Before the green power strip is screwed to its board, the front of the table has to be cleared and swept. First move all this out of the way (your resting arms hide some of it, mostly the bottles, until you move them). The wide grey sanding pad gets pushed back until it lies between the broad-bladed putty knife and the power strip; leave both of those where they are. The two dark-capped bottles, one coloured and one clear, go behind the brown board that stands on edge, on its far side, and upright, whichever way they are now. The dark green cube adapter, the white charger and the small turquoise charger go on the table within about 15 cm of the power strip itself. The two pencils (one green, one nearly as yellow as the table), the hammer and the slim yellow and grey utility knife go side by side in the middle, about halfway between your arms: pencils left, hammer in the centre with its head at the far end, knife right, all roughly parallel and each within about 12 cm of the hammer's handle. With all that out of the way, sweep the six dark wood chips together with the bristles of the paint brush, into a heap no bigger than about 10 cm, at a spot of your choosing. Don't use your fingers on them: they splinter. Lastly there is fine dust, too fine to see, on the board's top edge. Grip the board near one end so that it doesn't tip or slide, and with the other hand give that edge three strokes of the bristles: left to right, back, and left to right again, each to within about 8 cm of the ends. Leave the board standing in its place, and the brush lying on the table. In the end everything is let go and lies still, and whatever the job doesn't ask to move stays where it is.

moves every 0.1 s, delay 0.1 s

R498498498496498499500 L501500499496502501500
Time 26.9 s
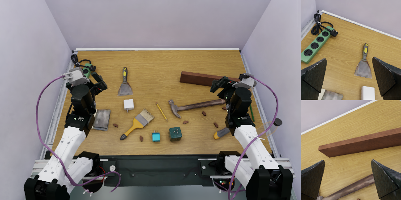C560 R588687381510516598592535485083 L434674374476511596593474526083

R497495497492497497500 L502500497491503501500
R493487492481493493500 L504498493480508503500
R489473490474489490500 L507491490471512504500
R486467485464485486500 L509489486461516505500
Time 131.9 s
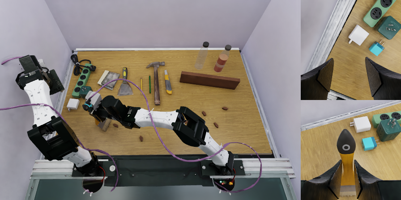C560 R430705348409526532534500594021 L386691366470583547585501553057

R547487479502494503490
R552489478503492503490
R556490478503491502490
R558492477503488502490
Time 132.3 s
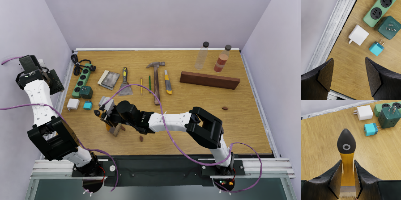C560 R446705339408527528529500596021 L386691366470583547585501553057

R561494479503487501490
R562497479503484500490
R563500477503483499490
R564503475502481499490
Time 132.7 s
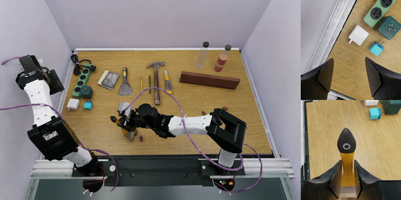C560 R467706333406528518518500598021 L386691366470583547585501553057

R565505473501480498490
R567508474500480497490
R569511474499480495490
R570513475497481495490
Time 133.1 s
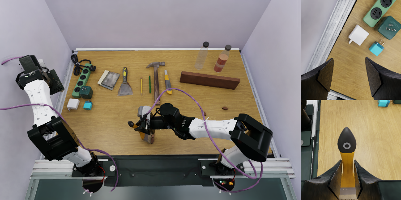C560 R487706328404528504504499600021 L386691366470583547585501553057

R570514476496481495490
R568514477495482496490
R566513477494483496490
R560512477494485497490
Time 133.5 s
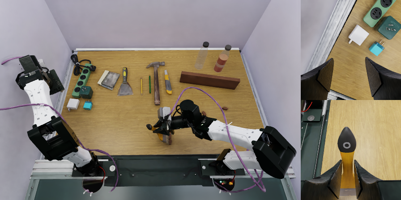C560 R508707326405530495494500600020 L386691366470583547585501553057

R555511478493487497490
R547508479494489497490
R542506480494490498490
R537503482494491498490
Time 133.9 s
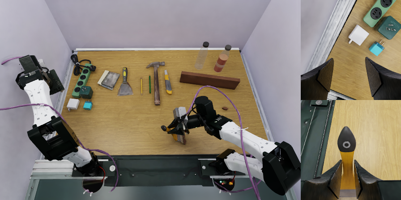C560 R522709325406532489489501599021 L386691366470583547585501553057

R533501485494493498490
R530498487494494498490
R527495487495494499490
R526492488495495500490
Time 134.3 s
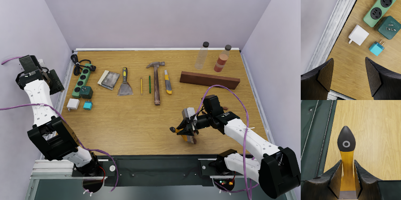C560 R532710325408536487488504599020 L386691366470583547585501553057

R524488489496496502490
R522484492496497503490
R519480495497498505490
R512479498498499506490
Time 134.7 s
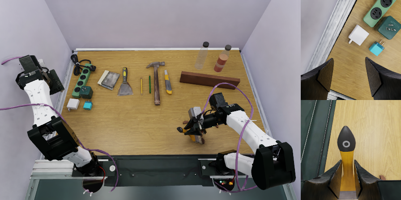C560 R541710326409540487488506599020 L386691366470583547585501553057

R507479499498499506490
R502468498498500506490
R500456499497500505490
R509443506497505499490
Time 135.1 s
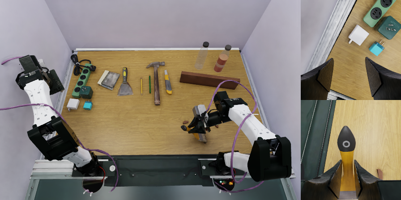C560 R544706327410540487487505599020 L386691366470583547585501553057

R518436511496510492490
R542447524494522479490
R560461532491533469490
R577481540489547464490
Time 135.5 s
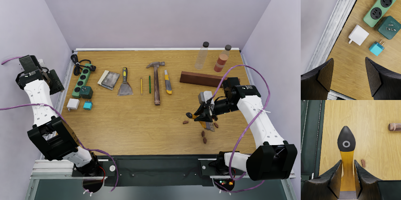C560 R556688340419558508510499600020 L386691366470583547585501553057

R586494546490558464490
R589501551494567469490
R590500558503573473490
R589493563513577480490
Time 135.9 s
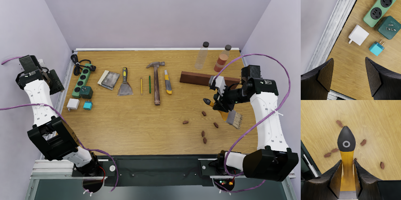C560 R578690352452580536556497582020 L386691366470583547585501553057

R588490564522579486490
R587491563529580494490
R586488564535579498490
R584486565543577501490
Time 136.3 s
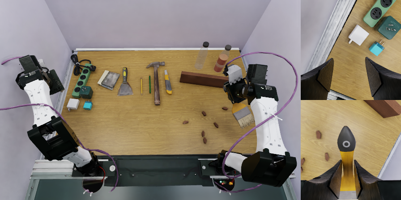C560 R601693367502576565594477524020 L386691366470583547585501553057

R584483565550575503490
R576492558551567504490
R568497550550560504490
R550495536542545502490
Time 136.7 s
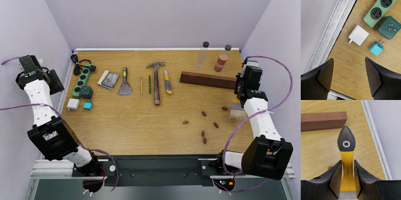C560 R621700382547553571588481456020 L386691366470583547585501553057

R536490526535532500490
R523480517527520499490
R516477511520512498490
R511479508514507498490
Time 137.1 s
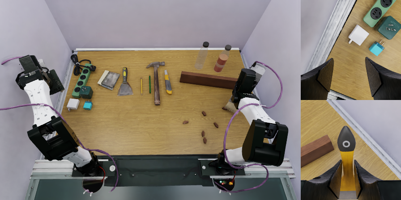C560 R628702387563538567574494434020 L386691366470583547585501553057

R508484506510505498490
R507489503507504499490
R506491502506503499490
R505492502505503499490
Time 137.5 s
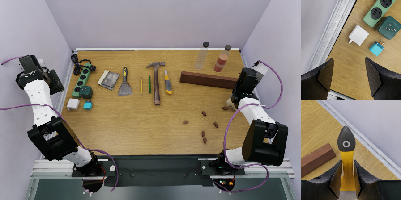C560 R629700388565535568573496432020 L386691366470583547585501553057

R505492502505503499490
R506492502505503499490
R505492502505503499490
R505492502505503499490
R505492502505503499490
R505492502504502499490
R505492502504502499490
R505492502504502499490
R505492502504502499490
R505492502504502499490
R505492502504502499490
R504492503504502499490
R503493502504502499490
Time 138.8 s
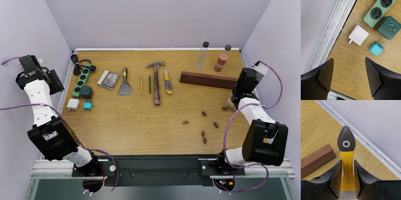C560 R629699389565534568573498431020 L386691366470583547585501553057

R503495502503502499490
R502496501
R502498500
R502499500
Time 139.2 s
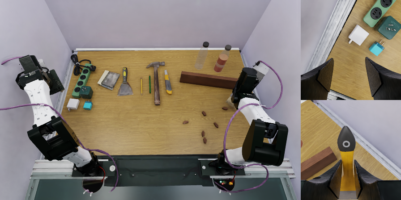C560 R630698389566532568572498431020 L386691366470583547585501553057

R502499500
hold
R501493505513501491490
R501486509525501482490
R498502505524500480490
R494513504518499482490
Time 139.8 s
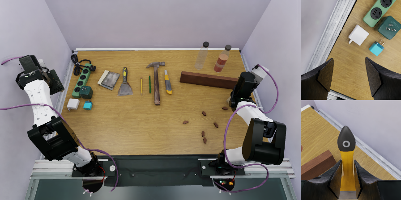C560 R630702389569519570571499430020 L386691366470583547585501553057

R492505501511499489490
R492496497507500494490
R485496486502500498490
R480496477501502498490
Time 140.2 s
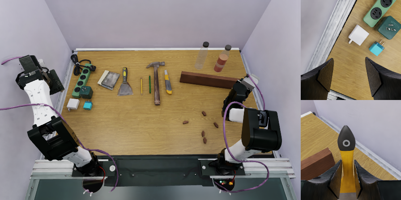C560 R628705388570508571571499430020 L386691366470583547585501553057

R472501464499502499490
R467506457496503499490
R468509455495504500490
R470512454494505500490
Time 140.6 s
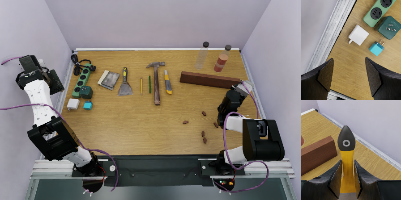C560 R618705377570506571571499430020 L386691366470583547585501553057

R473515457492505500490
R476516458492505499490
R480517463490505499490
R484519465489504499490
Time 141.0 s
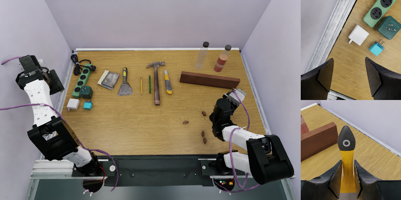C560 R607705367570507571571500430020 L386691366470583547585501553057

R490519471487504500490
R493518475487503500490
R496517479486504500490
R496516481486503500490
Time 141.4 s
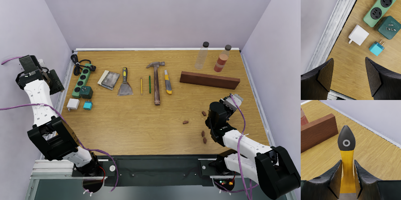C560 R603706361571512569569501428020 L386691366470583547585501553057

R497515481486503500490
R497513479487502500490
R497511478488502499490
R497509477489503498490
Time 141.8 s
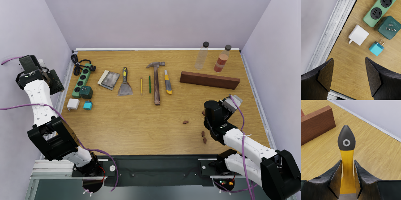C560 R601708358572518567568501427020 L386691366470583547585501553057

R497505476490503496490
R497502476491502495490
R498498477493502493490
R499495478494502492490
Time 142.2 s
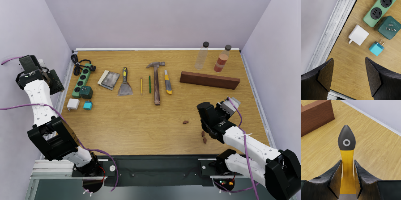C560 R598709354571522566568499427020 L386691366470583547585501553057

R499492480496502492490
R500489482497502491490
R500487485498501492490
R500485487498501491490
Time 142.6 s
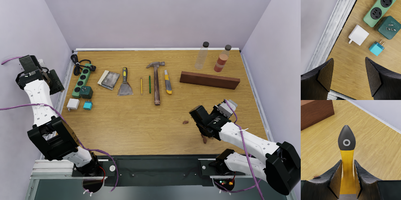C560 R594709351571523566569496427020 L386691366470583547585501553057

R501485490499500492490
R501485493499500492490
R504475494499500492490
R505465496499500492490
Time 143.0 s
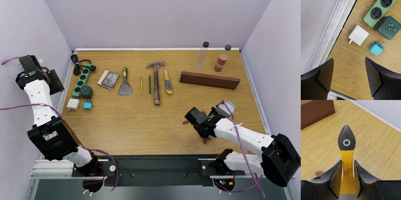C560 R592707349571523566568498427020 L386691366470583547585501553057

R505449498499499491490
R506439498499497491490
R507444501499495490490
R508453504498493489490
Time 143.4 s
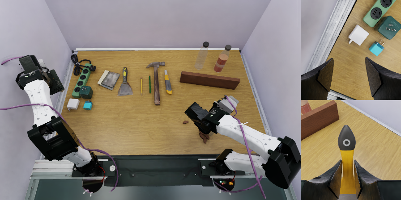C560 R591695351569523568570502428020 L386691366470583547585501553057

R507468513497490488490
R503478523497489488490
R496488541498483488490
R487490558499476491490
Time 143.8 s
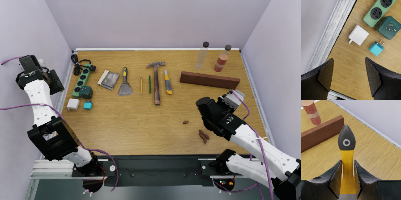C560 R593687356565517574575500434020 L386691366470583547585501553057

R479493577503467493490
R473493590507459495490
R469506585508458495490
R467515573509459496490
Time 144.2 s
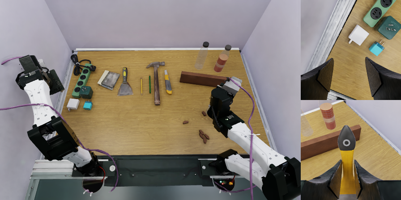C560 R592691378547517587588497453020 L386691366470583547585501553057

R468512546510467498490
R473502528511476500490
R480490515511484500490
R487486509509490500490
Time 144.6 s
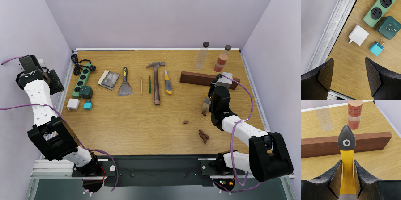C560 R586699388525513596597499475020 L386691366470583547585501553057

R492489505506494499490
R495494503503496499490
R496498502501496499490
R496500502500497498490
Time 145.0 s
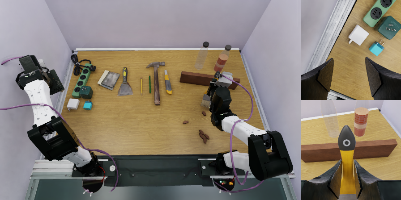C560 R585696390523509597597500477020 L386691366470583547585501553057

R496500501500497498490
R497500501500497498490
R497500501500497499490
R497500501500497499490
R497500501500497499490
R497500501500497499490
R497500501500497499490
R497500501500497499490
R497500501
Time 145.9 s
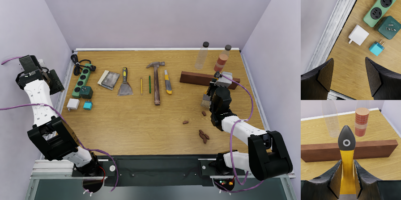C560 R584696390522509597598500478020 L386691366470583547585501553057

R498500501
hold
hold
hold
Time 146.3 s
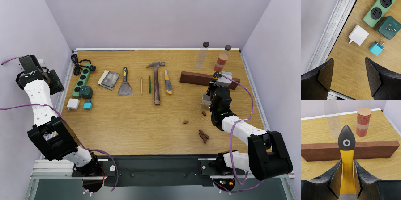C560 R584696390520509598598500480020 L386691366470583547585501553057

hold
R499506506504499500490
R498512511507498500490
R499525512504498500490
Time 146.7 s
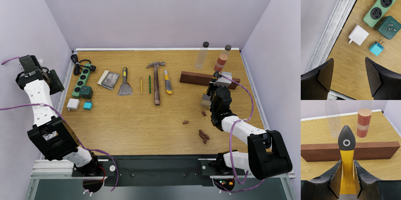C560 R583698391519508598598500481020 L386691366470583547585501553057

R500528511502499500490
R500513503502500500490
R500502497501501501490
R498506480496501501490
